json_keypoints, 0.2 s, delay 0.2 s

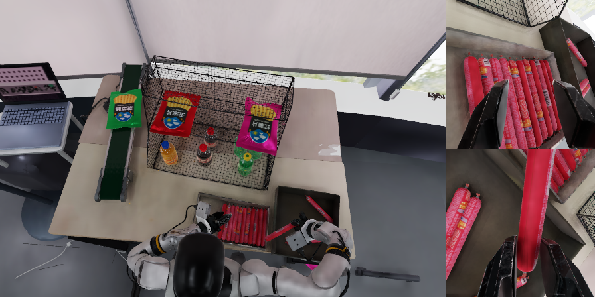R 187 -299 114, 31 32 -90, 73 53 44, 17. L 216 -52 90, 57 -71 -42, -32 -66 68, 38. Camera -10 -43 1113, 44 1 -90, 5 -100 1
{"right": {"points": [150.6, -337.7, 221.4, 174.1, -308.5, 105.9, 200.6, -289.1, 122.0]}, "left": {"points": [147.8, 33.2, 140.9, 206.8, -70.6, 109.8, 225.1, -32.5, 70.5]}}

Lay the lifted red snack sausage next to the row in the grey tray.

{"right": {"points": [175.1, -298.2, 221.6, 208.7, -259.7, 112.5, 220.5, -246.0, 123.0]}, "left": {"points": [149.5, 30.1, 135.6, 206.4, -77.3, 113.7, 227.3, -42.1, 72.6]}}
